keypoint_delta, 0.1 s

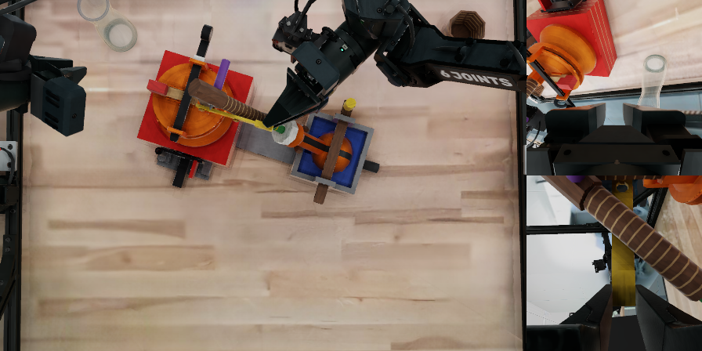R 8 668 99, -73 3 -69, 4 100 0, 16. L -258 661 165, 49 78 39, -83 28 48, 20. Camera 865, -1 100 4, 100 1 0

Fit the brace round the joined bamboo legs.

R500503500501514500499482500 L500500500496501502504498498
